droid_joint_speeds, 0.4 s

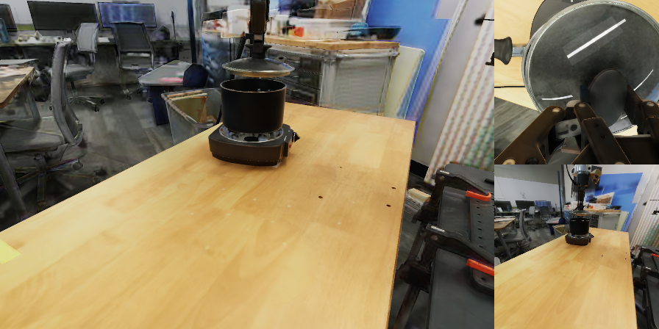R joints -29 19 31 -104 -10 122 -24, 638 -3 273, 2 2 -100, -50 87 1, 37. Camera 245 587 331, 52 -73 -45, -81 -59 1

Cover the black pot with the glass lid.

[0.04, 0.09, -0.04, 0.05, -0.04, 0.03, 0.05, 0.99]
